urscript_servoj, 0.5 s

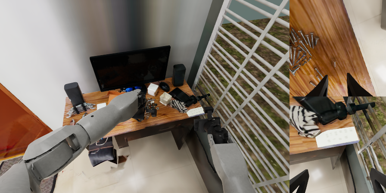R joints 7 -8 0 98 -1 -41 0, 586 -277 91, 77 -5 -63, 3 -99 12, 89. L joints 46 25 -69 -66 -27 29 72, 624 99 42, 0 -1 -100, -99 14 0, 26. Torso joints -170. Base. Camera 161 61 826, 63 0 -77, 0 -100 0
servoj([0.1191, -0.1393, 0.0038, 1.7071, -0.0107, -0.7077, 0.0086]) # right
rq_move(3) # right
servoj([0.8019, 0.4381, -1.2026, -1.1469, -0.4754, 0.5080, 1.2492]) # left
rq_move(182) # left
set_torso([-0.170])
set_base([0.000, 0.000, 0.0000])

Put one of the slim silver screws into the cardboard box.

servoj([0.7967, 0.4285, -1.2026, -1.1253, -0.4754, 0.4985, 1.2367]) # left
rq_move(179) # left
set_base([0.000, 0.000, -0.0001])
